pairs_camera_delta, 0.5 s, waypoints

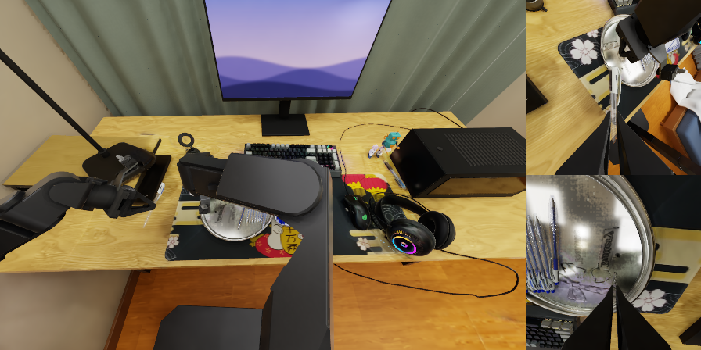R -160 68 625, 3 57 82, -100 8 -2, 3. L -301 82 502, 55 33 77, 76 19 -63, 7. Base. Camera 594, 0 -58 -81

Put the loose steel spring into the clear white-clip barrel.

R: position x=-1 y=-3 z=-3 rotation rx=+0.3 ry=-0.4 rz=+0.1 grip=-2 | L: position x=+0 y=+0 z=+0 grip=-7 | base forward=+0 left=+0 turn_left=+0.0
